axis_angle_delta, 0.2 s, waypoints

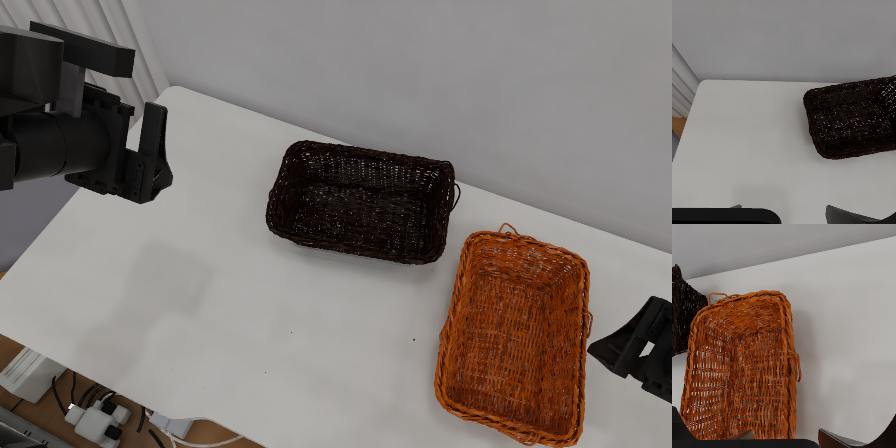R 408 -301 145, 56 38 -74, 9 -91 -40, 56. L 339 308 326, 73 1 -68, 0 -100 -1, 73. Camera 91 -44 802, 48 20 -85, 38 -93 0

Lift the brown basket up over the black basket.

right position: 0.0 0.1 -1.9; rotation: 0.63 0.77 0.00 3.2; gripper: 5.6
left position: 0.0 0.0 0.0
